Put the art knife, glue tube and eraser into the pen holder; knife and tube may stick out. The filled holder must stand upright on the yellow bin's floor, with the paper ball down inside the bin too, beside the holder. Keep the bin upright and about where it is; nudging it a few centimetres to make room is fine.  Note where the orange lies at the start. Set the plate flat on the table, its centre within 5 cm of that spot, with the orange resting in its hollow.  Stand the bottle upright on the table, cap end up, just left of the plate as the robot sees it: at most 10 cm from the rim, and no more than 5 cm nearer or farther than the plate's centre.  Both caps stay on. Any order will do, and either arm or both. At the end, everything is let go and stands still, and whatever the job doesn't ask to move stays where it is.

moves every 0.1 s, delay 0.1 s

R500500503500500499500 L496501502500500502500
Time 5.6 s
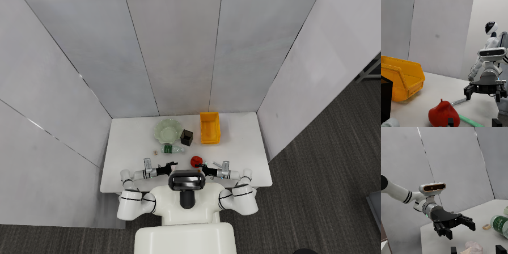C562 R501820344401507516517526595059e564773303 L474822347595518524527486405059e418774294

R499499506500500497500 L492502505499500505500
R497499513501501494500 L483505510498500510500
R495499516501501493500 L477507514498500514500
R494498522501501490492 L472508518498500517500
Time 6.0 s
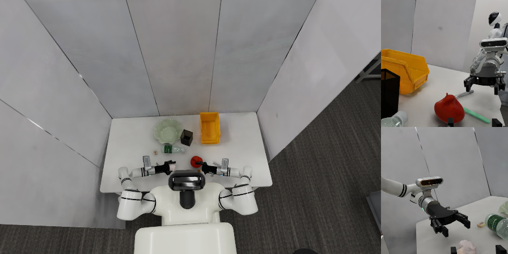C562 R500819349403515517520524595059e561775300 L468823351592531523529486405059e417773293

R493497526501502488492 L470509518498500518500
R494497517501501493495 L481506512500500512500e487496500
R494499517501500493495e503500497 L481505512499501512495e486494502
R495499526500501488495e506499500 L473507515497500516495
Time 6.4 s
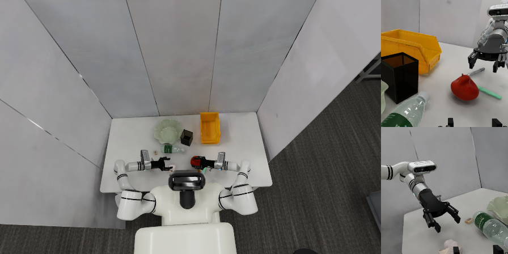C562 R497819357406528517523521595050e557776299 L459827356584549521531488406057e413772294

R501496522502502492500 L479504514500500512500
R500498520502501491495 L480505512499501511500
R497499526501501488495 L474507516497501516500
R496497521502500492500e510497507 L480503514499501512500
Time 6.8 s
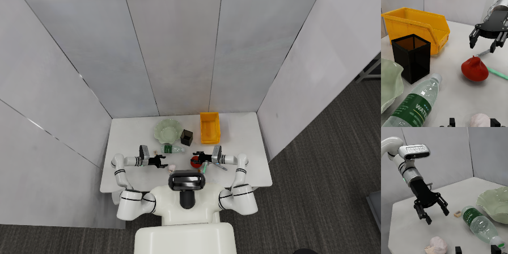C562 R497817368411541521529516594044e559775301 L449829363572566519533491406054e409769298

R496498519501500491495e515496509 L480504513499501511500
R502498529501502488500 L473508515497500516500
R500497522502501491500 L480504514499500512500
R498498520502500491495 L481503513499501511495
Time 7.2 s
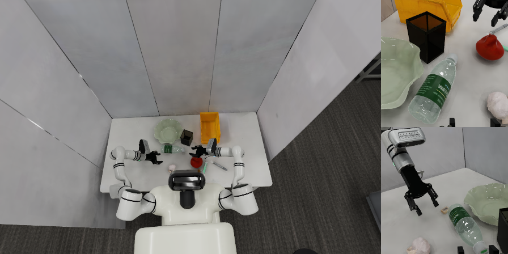C562 R495816377417552522532512594039e562773307 L441830368560578517534495406054e406766304

R497498527501500488495e512488526 L473506516497501516495
R497495521502500491500e515489521 L480503514499501512500
R502496521502500492495 L483503512499501510500
R501499521500500491500 L480506511497500511500
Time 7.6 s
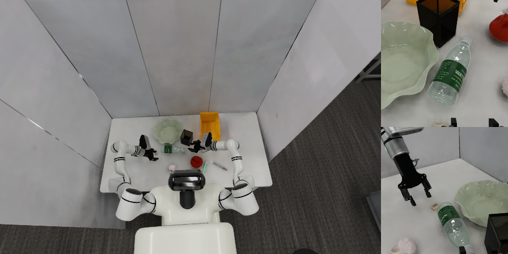C562 R493816385425562522534508594033e563769314 L432833372546588513534496406050e405762310

R498496521501500492500 L480503515499500511500
R500499512501500495500 L488501509499500507500
R500500510501500495500e506490512 L490501506499501506500
R500500510500500495500e507489514 L489502506499501506500
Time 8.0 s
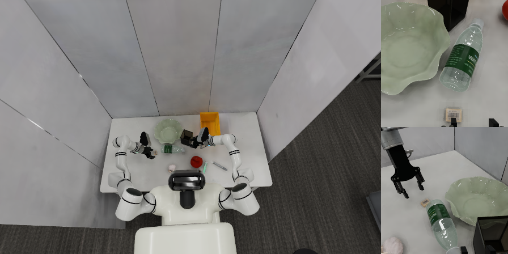C562 R492816390431569522534504594030e563765321 L426834377535593511533498406050e405758316

R501496512501500496500 L490502507499500506500
R501498509501500496500 L492501505499500505500
R500500507500500497500 L493501504500500504500
R501500506500500497500 L493501504500500503500
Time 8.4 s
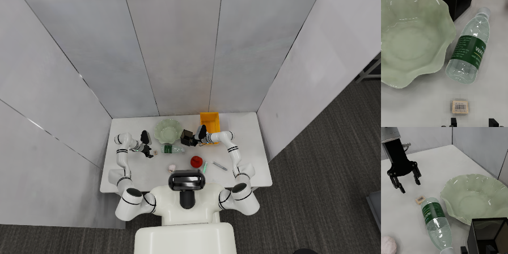C562 R492815394434572523534502594030e564762325 L423835379529595510534500406050e406756319

R501499507500500497500 L494501504499500503500
R500500506500500497500 L494501505499500504500
R500500505e504492507 L495501504500500503500
R501500503e505494505 L497500502
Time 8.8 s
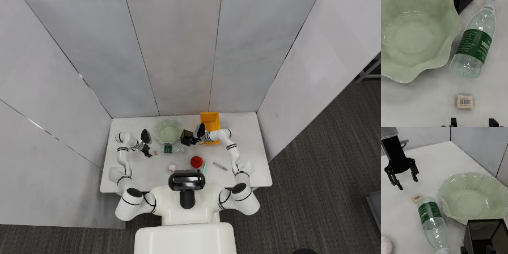C562 R491815396437574522534501594030e563760328 L421835380525596509533500406050e406755320

R503498504 L498500500
R502500501
R501500501
hold
R495504503 L505506502
R490509505 L511511505500501501500
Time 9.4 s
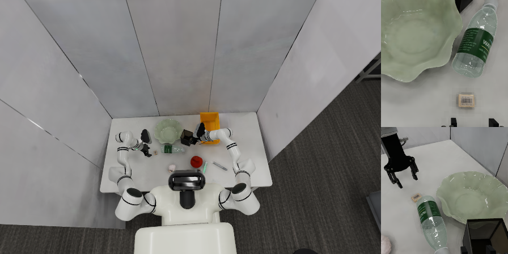C562 R492815397437574523535501594030e563759329 L420836381524597509534500406050e407755321

R485513505 L517515506500502500500
R486514504 L516514506
R488512503 L513513505500502500500
R490509502500500499500 L511510504
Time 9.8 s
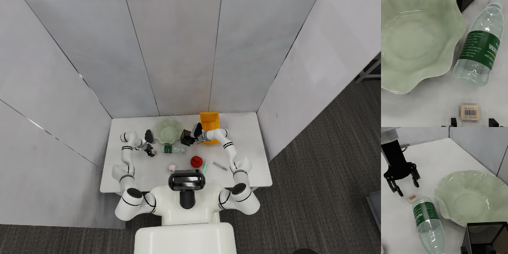C562 R487821399437574523535500594030e559758331 L426842383524597508532500405050e411755323

R491507501 L508508503
R493507500e500497503 L505508501
R495507500e501497503 L503508500
R498504503 L503507501
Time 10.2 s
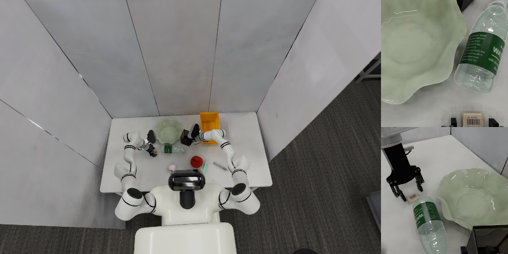C562 R484824399438575523535500594030e557757332 L428845383524597508531500405050e413754325

R498504503 L503506501
R496505501 L504505501
R495504500 L504505501
R496502499500500501470 L503504500500500499460
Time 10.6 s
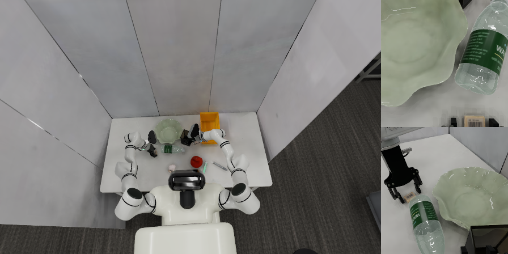C562 R484826400438575523535500594030e556757333 L428847384524597508531500405050e414754326

R498500500500500501470 L503502501500500499460
R499500499500500500483 L503501500500500500464
Re504498501 L502500501500500500472
Re504498502 L502500501500500499472
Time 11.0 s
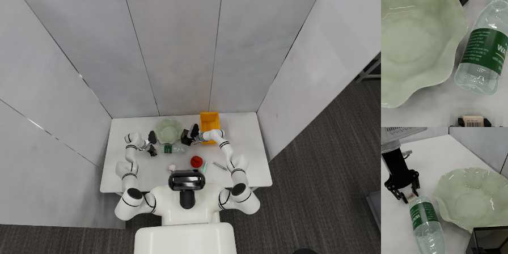C562 R482826400437574523535500594002e556757333 L428848384524597508531500405029e415754326

R502500501 L502500500500500499472
R501500501 L502500500
L502500500
hold
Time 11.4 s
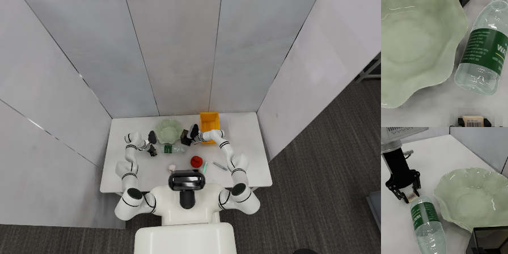C562 R483826400438575523535500594002e556757333 L428848384524597508531500405029e415754326

hold
hold
R500497500 L502496500
R500493500 L502492500
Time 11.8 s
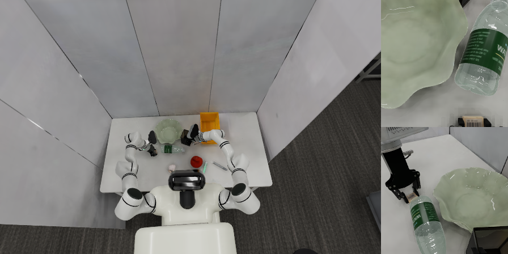C562 R483825400438575523535500594002e557756333 L429847384525597508531500405029e414754326

R503487502503498501499 L503480502501503501490
R507484505506496502499 L504471502502506502490
R511487507507495503499 L506467504504508502490
R512488508508495504499 L506469503504509503490
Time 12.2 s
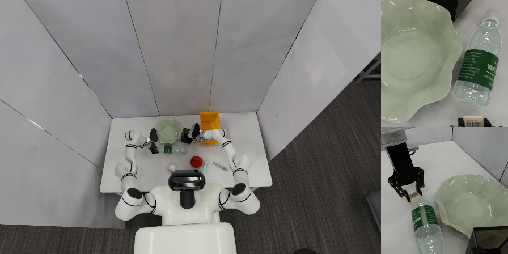C562 R485819402434571525529493595002e560756332 L433836386525596510524504403029e413754325

R512491507507496503499 L507471504503509503490
R513492508508495503499 L508470505503509503490
R513491509509494504499 L510468507505509503490
R514492508508495504499 L510468507505510503490
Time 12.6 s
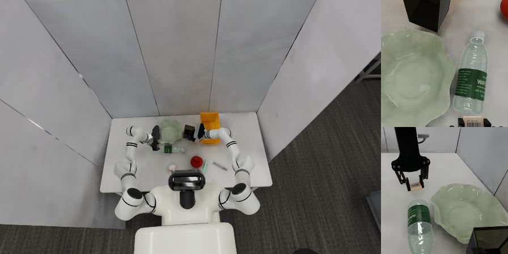C562 R490816405429564528521482596002e563756332 L438823388524596513511511401029e413753326

R509492509508496504499 L511470506504510503490
R506492510509496504499 L514469508505510503490
R504492510509495503499 L514471508505510503490
R498491509509495504499 L517474510504510503490
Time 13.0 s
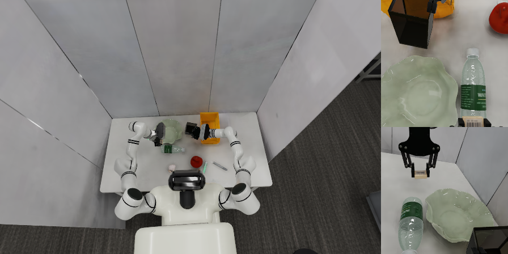C562 R493813409424557530514469594002e564756332 L445811391523596516496517402029e415749330

R492490509510495504499 L520477512504510503490
R490492508510496504499 L523478512505510503490
R486493503510496504499 L523480512505509504490
R484494499509496504499 L524482513504509504490
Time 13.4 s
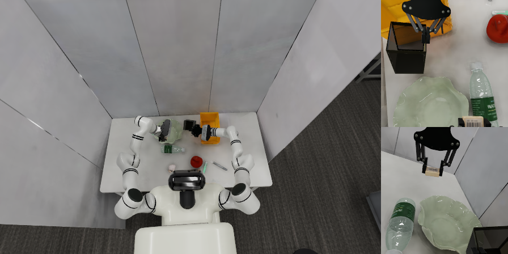C562 R490810412419548533509455589002e561754334 L455802396522596519482523404029e420743335

R483494498510496504499 L526482513504510503490
R489496498505498502499 L515488508503506502490
R489496496505498502499 L515489508503506502490
R486496495510497502499 L519486511504508504490
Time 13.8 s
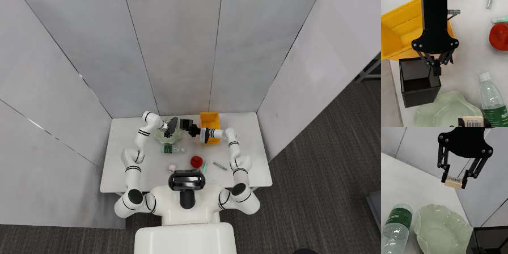C562 R486808412416542535506444583002e559756333 L464797400521596520470526408029e426737339

R482496493510497504499 L527480515505509504490
R489497495506498503499 L515488509503505502490
R489497495506498503499 L515488509503506502490
R486495495510497503499 L518487511504508504490
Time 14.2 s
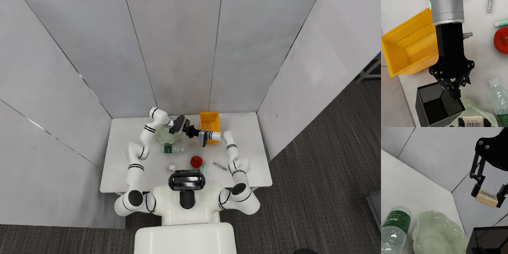C562 R481806410413534536505434575002e557759330 L472792404520595522460528413029e433731342

R483495492508497503499 L523482513505508503490
R490497495504499502499 L511491506502504502490
R496498499 L501504506
L497513506
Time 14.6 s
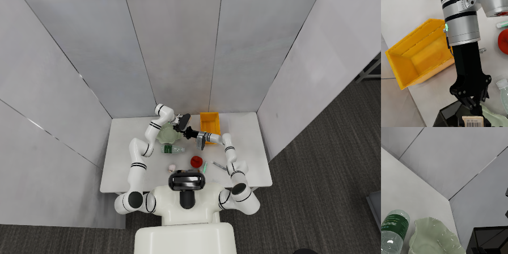C562 R477806408412530537505428570002e555761329 L479788408521595524453531417029e438726343

L498514506
L499509505
Re505498501 L498507504
Re505498501 L498506504
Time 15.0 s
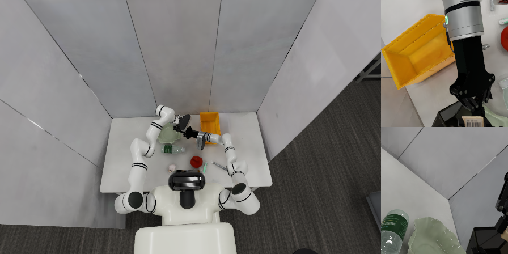C562 R476806407411530536504429570002e555761329 L479793409520595524453531417029e440726343

R503498502 L497506504
L497505504
R499501498 L498505504
R499501499 L498506503
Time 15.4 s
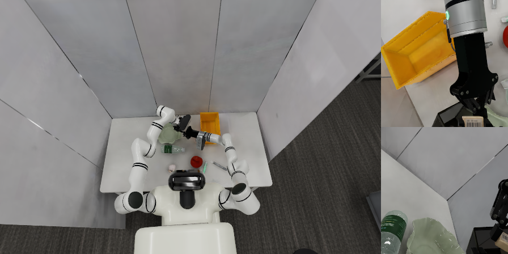C562 R476805408412529537505428570002e556761329 L479796410520595524453531417029e441726343

L498504503
L497502502
L497500502
L497499501
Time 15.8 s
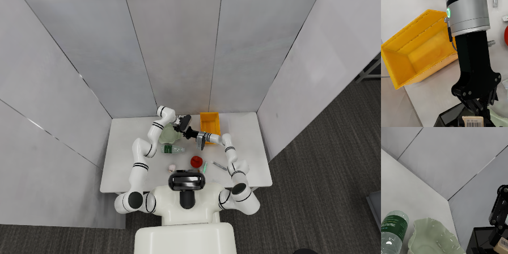C562 R477805408412529537505428570002e556761329 L480797411520595524453531417029e442726343

L497499501
L497500501
L496500501
L497500501
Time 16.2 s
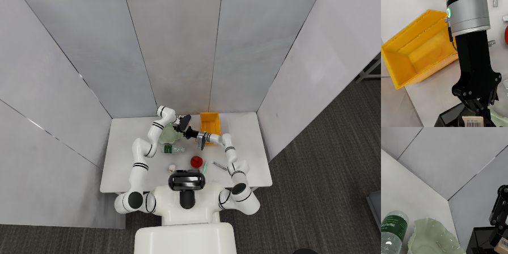C562 R477805408412529537505428570002e556761329 L479797411520595524453531417029e442726343

L498500501
hold
hold
hold
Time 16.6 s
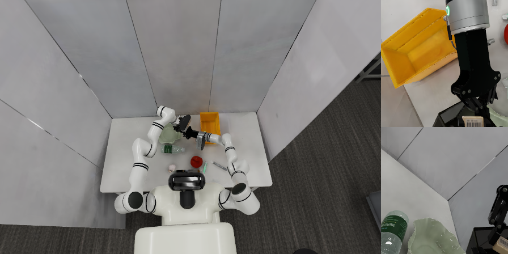C562 R477805408412529537505428570002e556760329 L479797411520595524453531417029e442726343

L500499500500500500514
L499498500500500500508
L500498500500500500506
L500499499
hold
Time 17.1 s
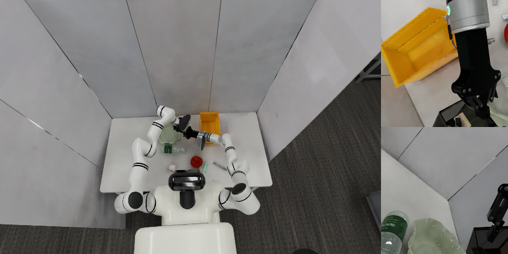C562 R477805408412529537505429570002e556760329 L479796411520595525453531417037e441726343

hold
hold
hold
L500495497
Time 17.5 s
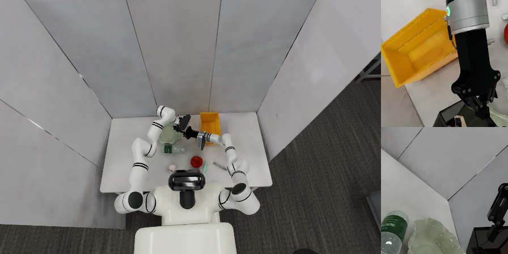C562 R477805408412529537505429570002e557760329 L479796411520595524453531417037e441726343

L500490496
R502499501498501500499 L496486490500498499500
R504497502496503500499 L494484484499497498500
R510494505493506499499 L488497476496494496500
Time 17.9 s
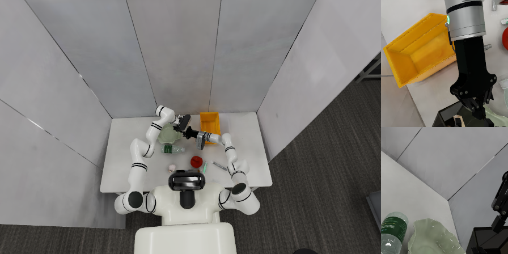C562 R477804408412530537507431572002e558761328 L478791407520595525455531416037e437730342

R514493507490509498499 L486507471494490494500
R511496506495506498499 L489510480496494496500
R511497506496505498499 L492512482496494496500
R513495506491508499499 L491515476495490494500
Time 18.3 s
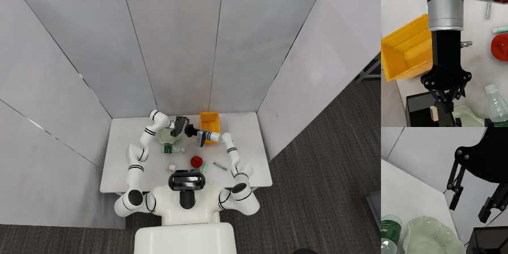C562 R481802410417537541514441580002e563762325 L474793398524594522468529410037e429738339

R513492508493508498499e520494500 L489518474494491495500
R515494508493508498499e521492501 L489519474494491495500
R517490510492510499499 L488518473494490494500
R515491509494509498499 L488518475494491494500
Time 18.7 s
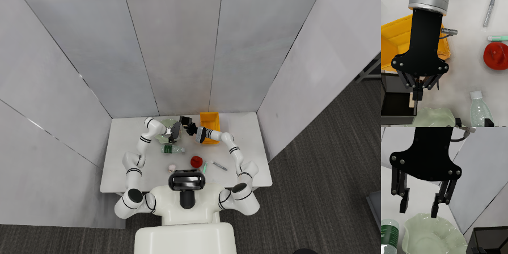C562 R485798413423543547525453585002e570760325 L469800387529594518484524404037e423748333

R513493507494508498499 L489517475494491494500
R515492508493510499499 L489518473493490494500
R514491509495508498499 L490517474493490495500
R513491508495508498499 L490517475494490495500
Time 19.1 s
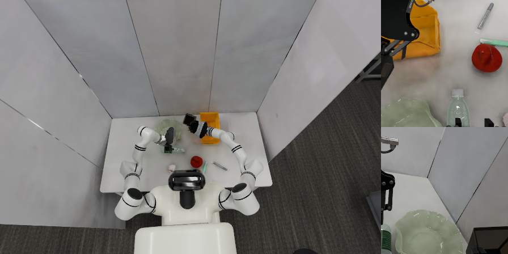C562 R490795416430549551535462586002e574757327 L464807377533593514499516401037e419758324

R513491508493510499499 L489518473493490494500
R512492507494508499499 L488517475493491495500e485513477
R512491508495509499499 L490516475493491495500e484511477
R513489508493511500499 L488517474493490495500
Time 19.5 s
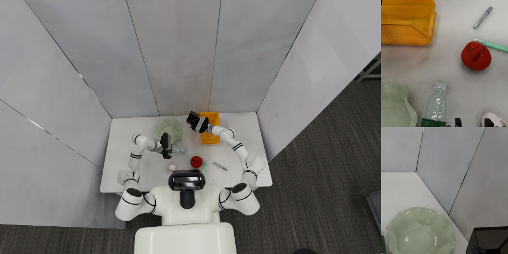C562 R495792419437556554548473583002e576753329 L460814366539592511514506401037e415764314

R511490508495509499499 L489515478494491496500
R514491509495511499499 L496507489497496498500
R517491510493514500499 L500500498
R520492512493515500499 L502499500e492497500
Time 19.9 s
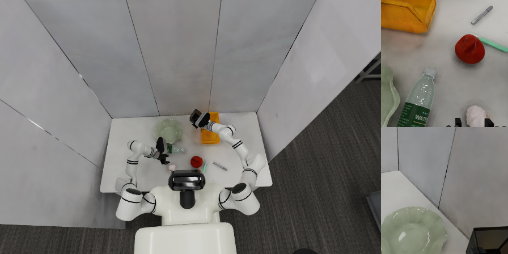C562 R501789422447562558563482576002e575751332 L457818361540591509521500402037e412767308

R520495512493515500499 Le491497499
R520498512493516501499
R521499513493516501499
R520502512494516501499
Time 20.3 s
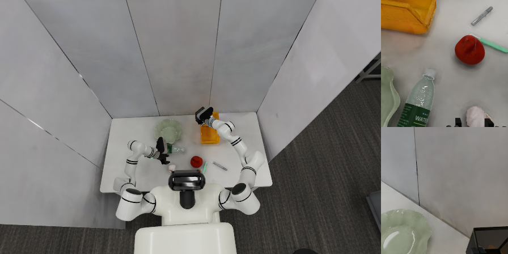C562 R510788427461568562580492560002e572748335 L457818361541591509521500402037e411766308

R518503511495517501499e485501506
R518507511495517501499e483502505
R516510510495516502499
R513514508496514501499
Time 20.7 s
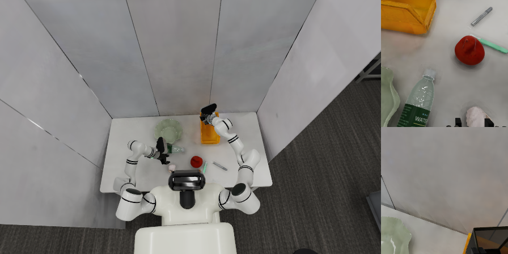C562 R518791432475573564592498538002e567748337 L457818361541591509521500402037e410766308

R511517507497512501499 Le494497500
R505525503498507501499 Le493497500
R502531502
R500536499
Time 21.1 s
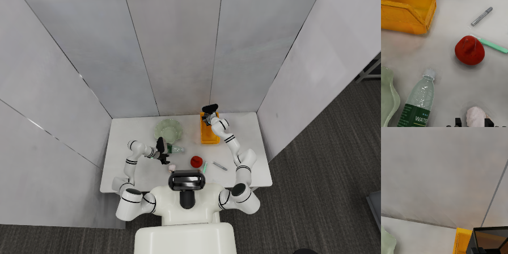C562 R521800434481574565596500528002e564750337 L457818361541591509521500402037e409765308

R500537499
R499523499
R499519499
R499520501
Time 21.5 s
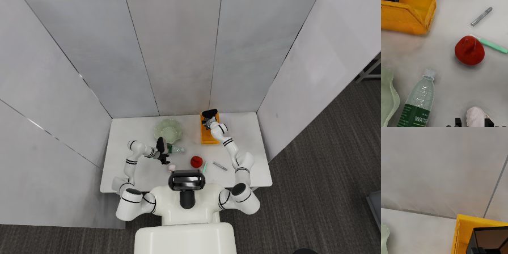C562 R521810434481574565596500527002e562754334 L457818361541591509521500402037e409765308

R499524498
R499514499
R498511500
R499512500
